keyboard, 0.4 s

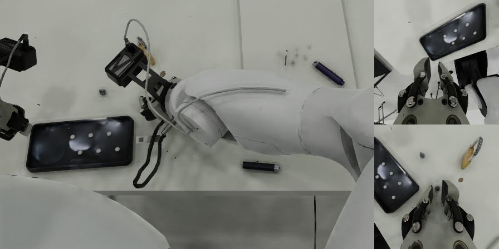R -218 832 507, -58 64 50, 65 0 76, 20. L -418 750 418, 7 98 16, 90 1 -43, 18. Camera 860, -15 87 46, 99 17 0

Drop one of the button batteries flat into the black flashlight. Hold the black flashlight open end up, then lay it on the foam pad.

R> a1 r5 s1 z2
